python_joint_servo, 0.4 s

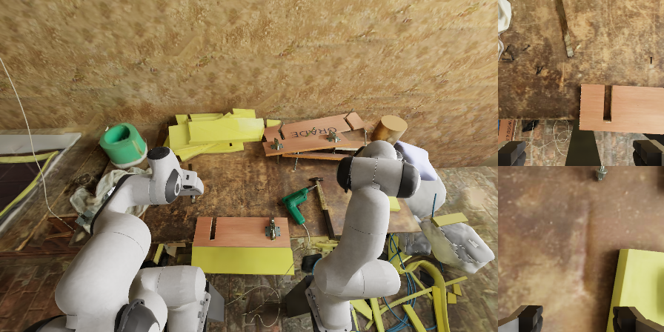R joints -4 35 -32 -116 32 143 -11, 487 -646 96, 2 1 -100, -1 -100 -1, 52. L joints 1 -39 -1 -158 0 119 45, 332 308 328, 2 1 -100, 0 -100 -1, 78. Camera -117 35 1091, 62 -2 -79, -4 -100 -1
right.servo_j([-0.064, 0.610, -0.551, -2.019, 0.557, 2.489, -0.192])
right.gripper.move(0.052)
left.servo_j([0.018, -0.686, -0.015, -2.751, 0.004, 2.082, 0.791])
left.gripper.move(0.078)

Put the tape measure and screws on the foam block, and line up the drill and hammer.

right.servo_j([0.087, 0.496, -0.597, -2.191, 0.501, 2.550, -0.084])
right.gripper.move(0.037)
